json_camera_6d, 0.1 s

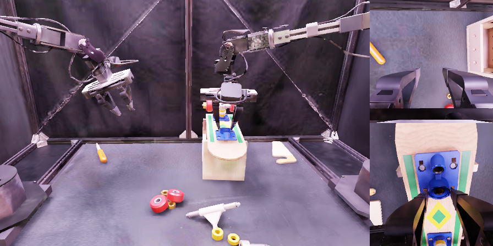R 117 9 690, 0 94 34, -100 -3 8, 29. L -186 -40 735, 37 70 61, 93 -29 -23, 36. Camera 409, 0 -94 -34
{"right": {"position": [0.117, 0.009, 0.690], "rotation": [-0.084, 0.340, -0.937, -0.996, -0.026, 0.080], "gripper": 0.029}, "left": {"position": [-0.186, -0.040, 0.735], "rotation": [-0.016, -0.651, 0.759, 0.929, -0.291, -0.230], "gripper": 0.036}}

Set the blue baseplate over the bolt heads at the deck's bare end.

{"right": {"position": [0.118, 0.014, 0.690], "rotation": [-0.090, 0.339, -0.936, -0.996, -0.026, 0.087], "gripper": 0.000}, "left": {"position": [-0.187, -0.040, 0.735], "rotation": [-0.017, -0.652, 0.758, 0.929, -0.291, -0.229], "gripper": 0.034}}
